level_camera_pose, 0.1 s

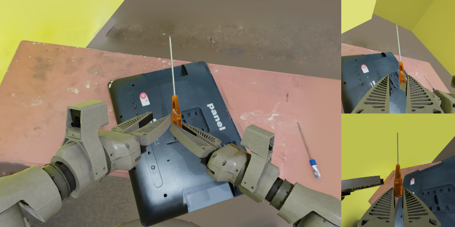R 57 547 222, -73 29 62, 64 61 46, 21. L 4 501 224, 58 51 64, 80 -50 -33, 43. Camera 713, 6 90 43, 100 -7 0
R514637306427529562564561546021 L501625306558551564580450467043

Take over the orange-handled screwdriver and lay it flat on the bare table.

R512635307427526563563562547000 L500625306558550565580449467044
